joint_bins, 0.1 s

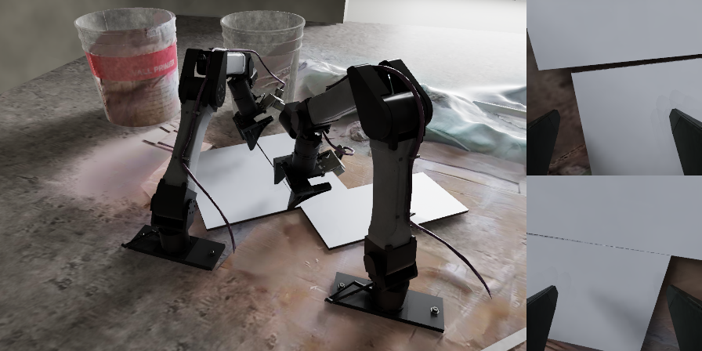R joints 43 103 65 -41 1 94, 241 42 34, 16 13 -98, -76 -62 -20, 87. L joints 3 138 120 -69 20 56, 464 225 34, 8 -33 -94, -81 -58 13, 86. Camera -530 -154 644, 78 26 -57, 32 -95 0

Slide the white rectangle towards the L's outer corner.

128 129 129 127 128 127 255 128 129 130 126 128 128 255
